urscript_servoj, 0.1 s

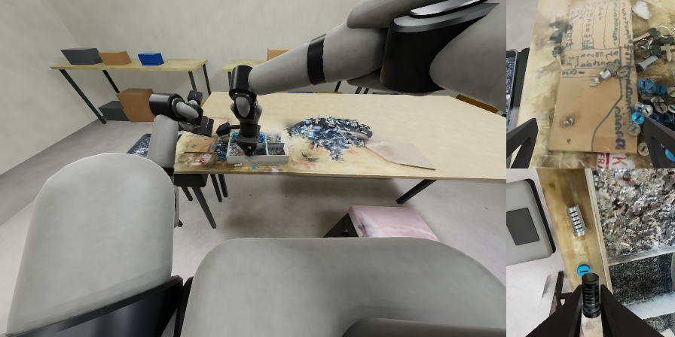R joints -101 2 -89 -73 63 60 -38, 486 68 76, 8 1 -100, 98 -19 7, 14. L joints -17 23 10 -127 39 90 19, 595 279 116, 74 11 -66, -3 -98 -20, 89. Torso joints 560. Base. Camera 64 58 418, 70 -1 -71, -1 -100 0
servoj([-1.7645, 0.0281, -1.5619, -1.2706, 1.0960, 1.0437, -0.6551]) # right
rq_move(214) # right
servoj([-0.3013, 0.4075, 0.1668, -2.2106, 0.6875, 1.5623, 0.3387]) # left
rq_move(2) # left
set_torso([0.560])
set_base([0.000, 0.000, 0.0000])

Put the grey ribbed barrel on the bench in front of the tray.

servoj([-1.7974, 0.0513, -1.5902, -1.3676, 1.0491, 0.9740, -0.6551]) # right
rq_move(233) # right
